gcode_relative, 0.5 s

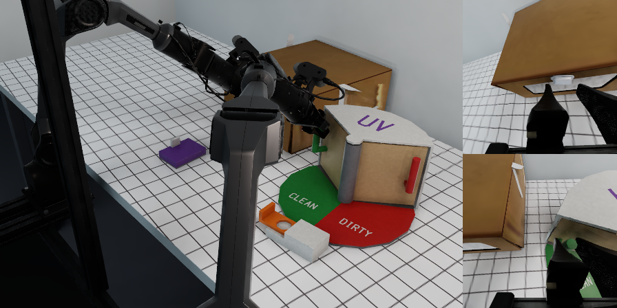R 485 30 122, 68 -8 -73, -9 -100 3, 29. L 481 269 125, 76 18 -62, -3 -95 -31, 46. Camera -207 -587 626, 51 68 -53, 80 -60 0

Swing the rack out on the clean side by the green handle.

T1 G91 G1 X-0.1 Y0.1 Z0.0 A0.2 B-0.4 C0.0 S16.8
T2 G91 G1 X4.5 Y1.2 Z-4.5 A0.0 B0.0 C0.0 S46.8
